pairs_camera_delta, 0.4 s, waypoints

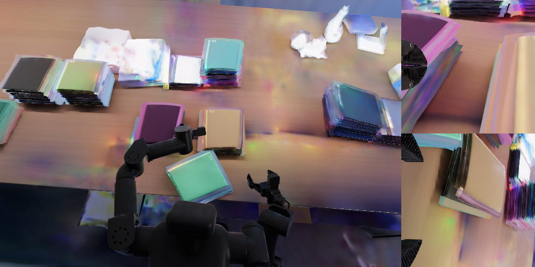R 317 215 1173, -16 -47 87, 98 -18 9, 105. L -120 -43 1359, -13 -25 96, 13 95 27, 0. Camera 1331, 1 -45 -89

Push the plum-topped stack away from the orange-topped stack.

L: position x=-1 y=+26 z=+69 rotation rx=+0.1 ry=+0.0 rz=+0.1
